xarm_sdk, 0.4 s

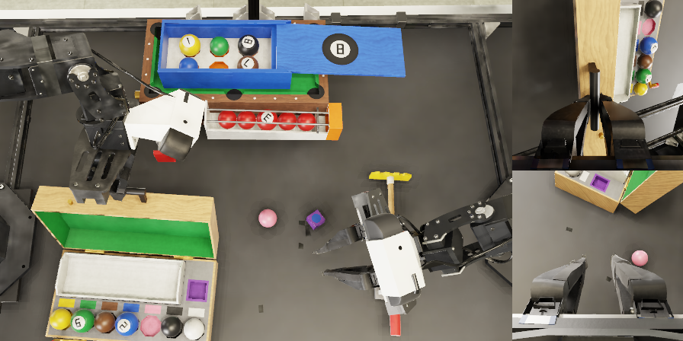R -52 -94 139, -6 77 -64, 93 27 23, 25. L 37 181 182, -37 2 -93, -93 7 37, 6. Camera -144 -2 782, 33 0 -95, -1 -100 -1
right.set_servo_cartesian([-52.4, -93.5, 139.4, 160.1, -47.3, 121.0])
right.set_gripper_position(337)
left.set_servo_cartesian([36.9, 180.9, 181.6, 158.3, -0.2, -94.3])
left.set_gripper_position(87)

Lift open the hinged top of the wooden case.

right.set_servo_cartesian([-107.9, -28.2, 133.1, 179.2, -40.3, 85.9])
right.set_gripper_position(348)
left.set_servo_cartesian([35.1, 179.1, 181.4, 158.1, -0.6, -94.4])
left.set_gripper_position(0)
